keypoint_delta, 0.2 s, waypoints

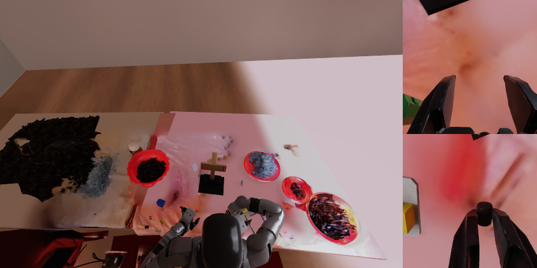R 162 1058 297, 1 100 0, -86 1 -51, 13. L -27 1049 317, 52 59 61, 77 -2 -64, 45. Camera 1077, 1 76 65, 100 -1 0

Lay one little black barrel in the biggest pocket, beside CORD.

R502458506482501489503500507 L500500500504500497497500503
